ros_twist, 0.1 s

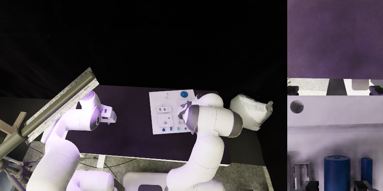R 488 -374 38, -1 0 -100, 5 -100 0, 40. L 328 243 305, 0 1 -100, -5 -100 -1, 78. Camera -102 -42 1215, 56 3 -83, 2 -100 -3

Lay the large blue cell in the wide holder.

right_twist: {linear: {x: -0.002, y: -0.001, z: -0.005}, angular: {x: 0.00, y: 0.00, z: 0.00}}
right_gripper: {position: 0.041}
left_twist: {linear: {x: 0.000, y: 0.000, z: 0.000}, angular: {x: 0.00, y: 0.00, z: 0.00}}
left_gripper: {position: 0.078}
